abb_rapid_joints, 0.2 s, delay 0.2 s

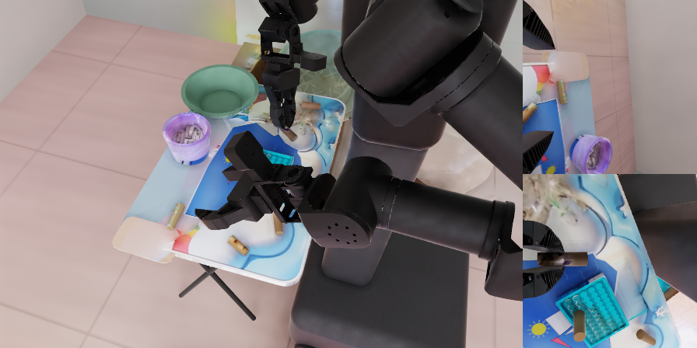R joints -31 -56 74 -100 33 -23 49, 220 -138 50, -20 40 -90, 47 84 27, 18. L joints 57 12 3 -143 7 25 -2, 275 216 182, 82 -15 -55, -17 -99 1, 94. Camera 23 671 892, 19 -59 -79, -95 -30 0
T_ROB_R: MoveAbsJ [-30.9,-55.5,73.9,-100.4,33.2,-23.1,49.5], vmax, fine, tool0;
T_ROB_R: g_MoveTo 17.5;
T_ROB_L: MoveAbsJ [56.6,11.7,2.8,-142.8,6.8,25.1,-1.8], vmax, fine, tool0;
T_ROB_L: g_MoveTo 94.4;

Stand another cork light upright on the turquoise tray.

T_ROB_R: MoveAbsJ [-21.2,-64.4,77.6,-123.9,75.4,-10.0,34.1], vmax, fine, tool0;
T_ROB_R: g_MoveTo 0.1;
